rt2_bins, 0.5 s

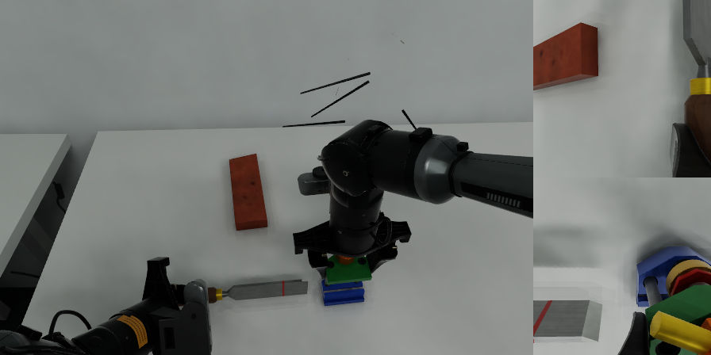R 310 -63 77, 0 -1 -100, 7 -100 1, 60. L 285 147 50, 64 -41 -64, -72 -4 -69, 21. Camera 25 29 580, 67 2 -74, -2 -100 -5

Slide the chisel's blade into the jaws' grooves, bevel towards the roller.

0 128 128 128 128 128 128 207 128 119 126 128 128 128 255
